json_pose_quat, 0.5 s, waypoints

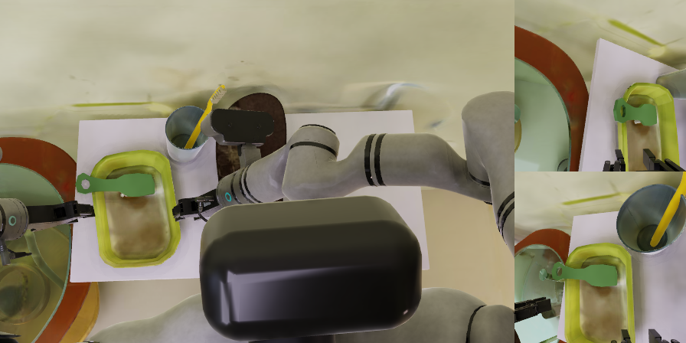R 250 110 96, 5 52 -85, 9 -85 -52, 28. L 263 282 103, 21 -43 -88, 8 -89 45, 30. Camera 5 27 1127, 28 -2 -96, -9 -100 0
{"right": {"position": [0.250, 0.110, 0.096], "rotation": [0.270, -0.962, -0.036, -0.034], "gripper": 0.028}, "left": {"position": [0.263, 0.282, 0.103], "rotation": [0.229, 0.967, 0.064, 0.092], "gripper": 0.030}}

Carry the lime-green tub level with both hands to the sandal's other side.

{"right": {"position": [0.251, 0.131, 0.061], "rotation": [0.271, -0.961, -0.034, -0.031], "gripper": 0.029}, "left": {"position": [0.271, 0.264, 0.066], "rotation": [0.229, 0.967, 0.063, 0.093], "gripper": 0.029}}
